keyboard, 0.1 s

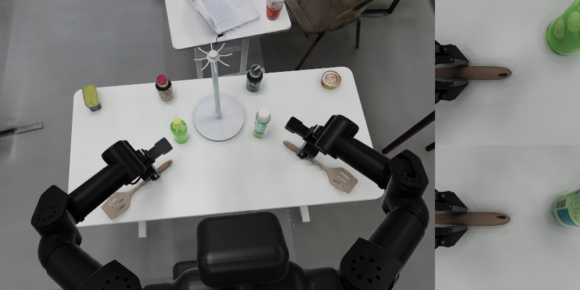R 312 1249 439, -15 98 11, 57 0 82, 21. L -258 1250 357, 13 98 11, 62 0 -78, 23. Camera 1269, -1 94 35, 100 1 0

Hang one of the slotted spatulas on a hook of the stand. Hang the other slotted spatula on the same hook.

R> x21 L> x23
